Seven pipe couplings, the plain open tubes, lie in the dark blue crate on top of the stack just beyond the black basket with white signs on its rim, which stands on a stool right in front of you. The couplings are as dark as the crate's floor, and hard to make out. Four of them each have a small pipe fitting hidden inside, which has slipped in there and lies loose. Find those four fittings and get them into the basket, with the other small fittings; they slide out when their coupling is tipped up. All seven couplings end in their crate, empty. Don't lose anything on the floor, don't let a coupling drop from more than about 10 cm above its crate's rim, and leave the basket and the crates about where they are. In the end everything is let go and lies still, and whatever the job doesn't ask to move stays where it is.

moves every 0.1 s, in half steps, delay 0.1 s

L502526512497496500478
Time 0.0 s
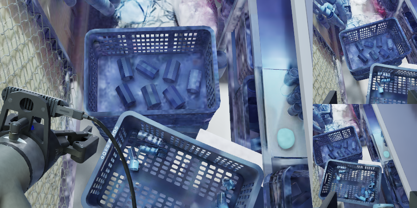C575 R531596239515589544596498472087 L457668289514587547596500473088

L504552523494492502478
L508598543488486505479
L511620553487484506500
L513640562484482506500
L513640562484482503500
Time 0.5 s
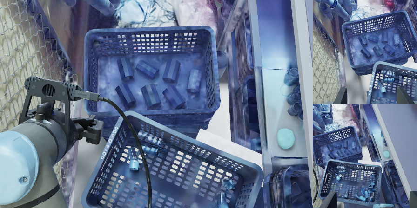C575 R531596239515589544596498472087 L459686297507590542598501481066

L513642562483480504500
L512642561484480503500
L512642561483480504500
L512642561484482503500
L515642561483482501500
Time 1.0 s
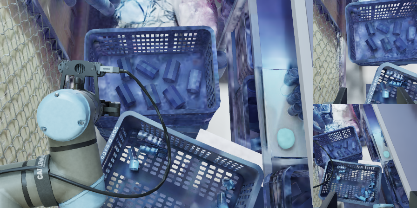C575 R531596239515589544596498472087 L462718311499595531600502496066

L515642561483480501500
L513642562483480501500
L512640563483480501500
L512640563484482500500
L513638562484480500500
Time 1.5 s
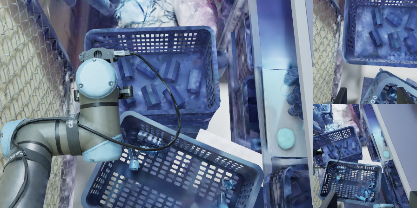C575 R531596239515589544596498472087 L465754326494599515599504513066

L513640562484480500500
L513640562482480500500
L513642562483482499500
L513640562483482499500
L515642561485480497500
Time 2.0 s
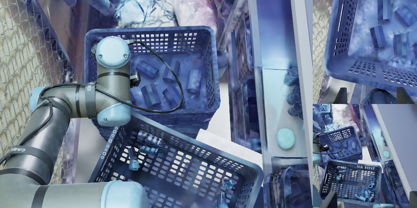C575 R531596239515589544596498472087 L468782339493600503597506525066

L516642562482480497500
L515642561483480496500
L513642562483480496500
L514634556483480496500
L514626554483482496500
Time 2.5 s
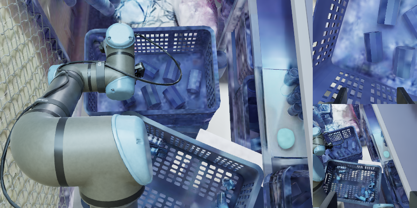C575 R531596239515589544596498472087 L471814353496599489592508540066

L511598541486486496500
L507576530489488496500
L503536513495494497500
L500516506
hold
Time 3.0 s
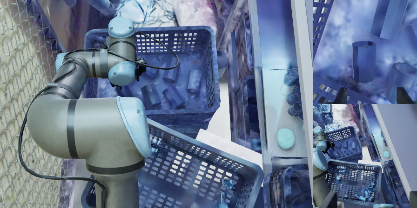C575 R531596239515589544596498472087 L473832360501598480588509547066

hold
hold
L493530498
L488560492
L480598483
L478612480498502501500
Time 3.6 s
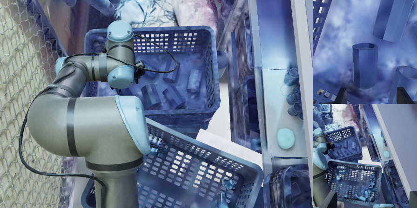C575 R531596239515589544596498472087 L471839360501598480588509547066

L480606483
L488588489
L493562495
L495550497
L496530498
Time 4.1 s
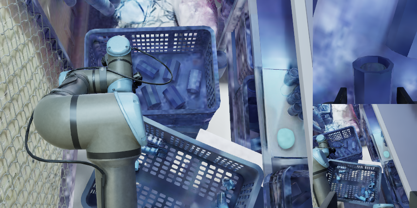C575 R531596239515589544596498472087 L468858357500598480588509546066

L497518497
L500506497500500500460
L500502497500500500460
L500502497500500500460
L500502497500500500460
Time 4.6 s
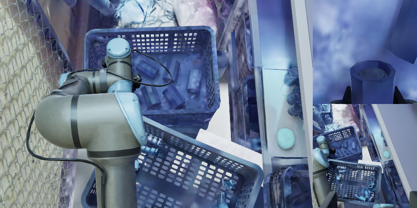C575 R531596239515589544596498472087 L468861357500598480588509546051

L499502498500500500460
L499502498500500500460
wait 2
L502480499
L504460499
L507416499
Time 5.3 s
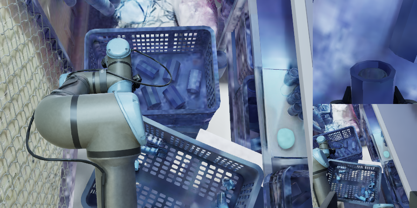C575 R531596239515589544596498472087 L468859357500598480588509546051

L511390501500496500490
L513362497500490500490
L515354493500486500490
L518350484500482500490
L520350480500482500490
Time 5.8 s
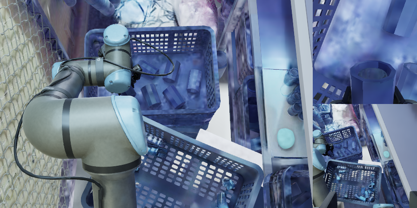C575 R531596239515589544596498472087 L470828356502598480584509553051

L522352471500478500490
L526354465500478500490
L531358453500476500490
L533362446500476500490
L540370432500474500490
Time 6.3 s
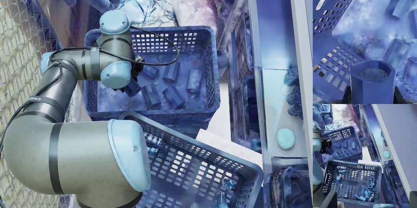C575 R531596239515589544596498472087 L475799348505598481575509566051

L543376424500472500490
L551392409500472500490
L555402401500472500490
L563426386500472500490
L565440379500472500490
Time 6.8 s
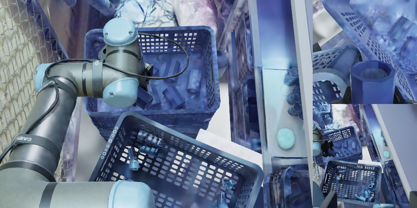C575 R531596239515589544596498472087 L486773329509598482559509580051

L572468371500472500490
L573482370500472500490
L573508367500474500490
L570520370500474500490
L569540374500476500490
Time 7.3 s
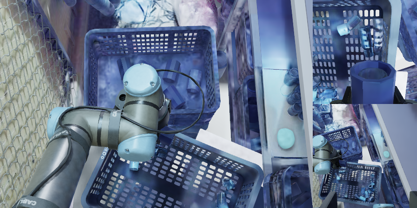C575 R531596239515589544596498472087 L502768299513598485540509591051

L570552378500476500490
L566570383500478500490
L565578388500480500490
L558596398497482490490
L554606407494484481490
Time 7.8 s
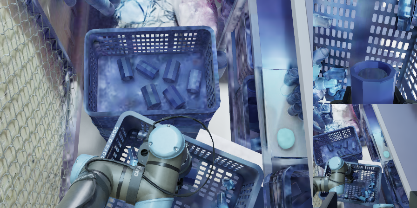C575 R531596239515589544596498472087 L517782273516598488523508597051

L541604431490488454490
L533596449487494435490
L518566474485498418490
L511544485486500415490
L505516496488498427490
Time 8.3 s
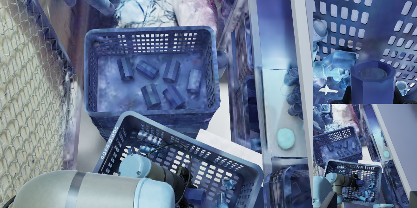C575 R531596239515589544596498472087 L525802260557580481520508598051

L503508497489498441490
L503502500495500470490
L500502500498500488490
hold
hold
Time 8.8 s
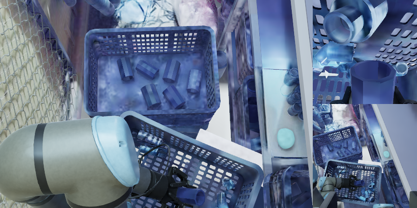C575 R531596239515589544596498472087 L526804260579557478522506597051

hold
hold
hold
L511474504502500506490
L522448505502500512490
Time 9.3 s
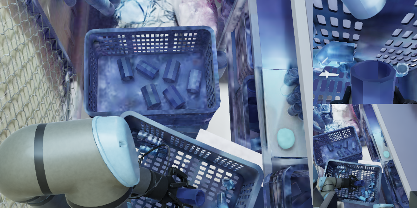C575 R531596239515589544596498472087 L526803260579557478522507597051

L508418525508504538490
L487410540511508559490
L462410564516510578490
L453420569516510581490
L440428580517512575490
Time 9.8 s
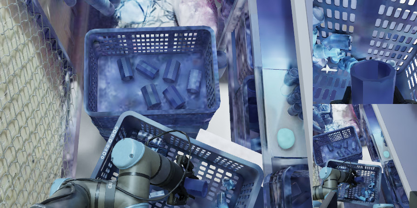C575 R531596239515589544596498472087 L522784269544588481524509597051

L433426588517516567490
L425432606511520541490
L421434617506522519490
L419450627501524502490
L421460633500526500490
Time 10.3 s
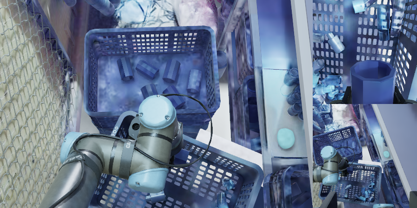C575 R531596239515589544596498472087 L508770290514598485534509594051

L424482636500526500490
L423496638500528500490
L425524634500528500490
L427542633500530500490
L433572622500530500490
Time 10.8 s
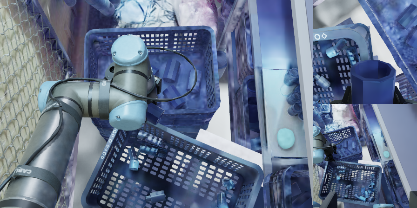C575 R531596239515589544596498472087 L490768321510598483554509584051

L437588614500530500490
L445610599498528501490
L450620590498528501490
L459636572500528500490
L462642564499528498490
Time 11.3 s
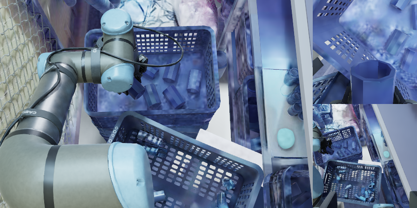C575 R531596239515589544596498472087 L477794347505598481573509567051

L469650550499526498490
L471652543500524500490
L475658529500522500490
L478658524500520500490
L483656514500518500490
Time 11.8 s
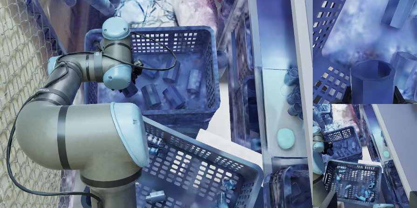C575 R531596239515589544596498472087 L471825355502598480584509554051

L485652510500516500490
L487626503498510501490
L488602502
L492570499
L493556498
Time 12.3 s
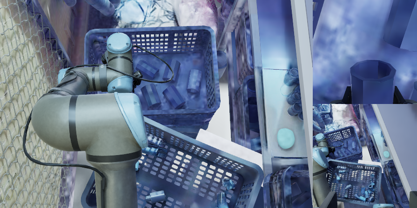C575 R531596239515589544596498472087 L469853357500598480588509546051

L495534497
L496526498
L497514500500500500515
L497510500500500500515
L499506498500500500515
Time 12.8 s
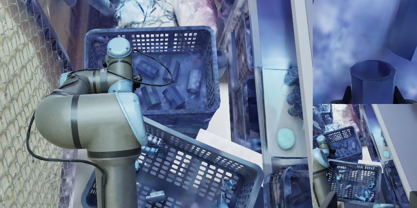C575 R531596239515589544596498472087 L468860357500598480588509546057

L499506498500500500509
L499504498
L499504498
L497504497
L497504497
L497504497
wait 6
L508470501
L517440501
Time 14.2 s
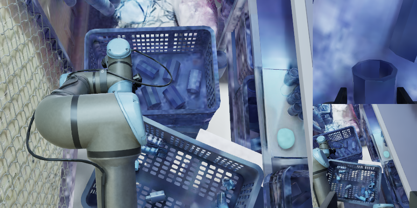C575 R531596239515589544596498472087 L468860357500598480588509546065

L561410501
L598404498500498497500
L643426492
L655452491499494496500
L663480491499494496509
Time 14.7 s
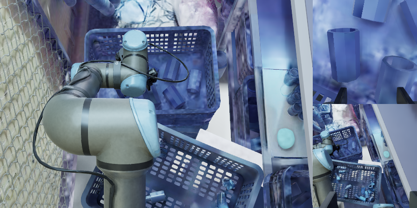C575 R531596239515589544596498472087 L486844355501598479588509547065

L655488494499492496509
L623500493497494497500
L595502495497494497494
L547502497499496498494
L523500499500498500494
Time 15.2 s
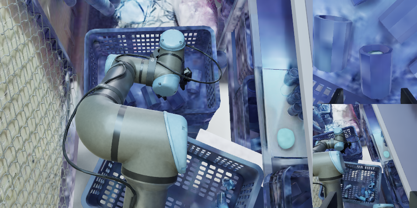C575 R531596239515589544596498472087 L515842354505597478585507551071

hold
hold
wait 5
L499528498
L498558494500498500500
L498578494
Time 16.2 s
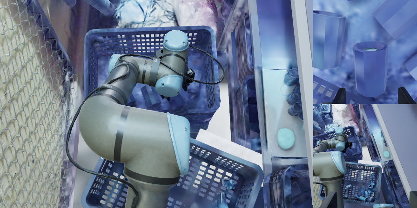C575 R531596239515589544596498472087 L516845354505597478585507552068

L496576495
L496560498
L494546500
L496526501
L497516503
